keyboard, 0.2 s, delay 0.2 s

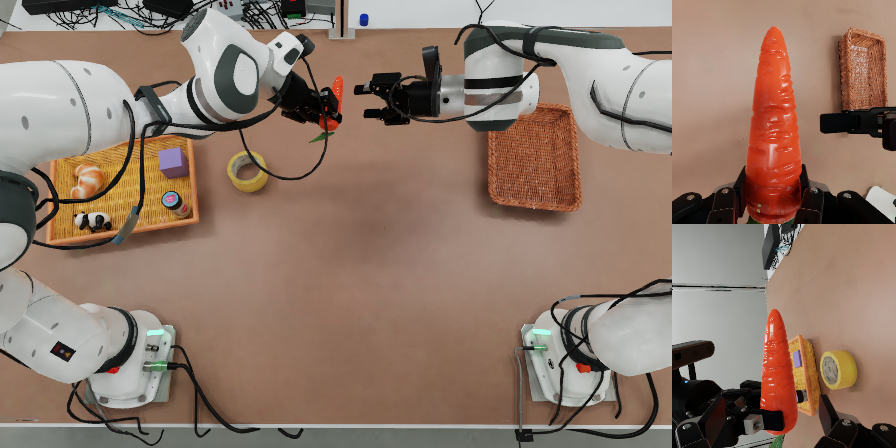R 48 748 559, -93 31 18, 30 95 -6, 80. L -19 775 531, 63 78 1, 77 -62 -16, 42. Camera 1042, -1 94 34, 100 1 0

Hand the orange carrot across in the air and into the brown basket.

R> x1 L> x39
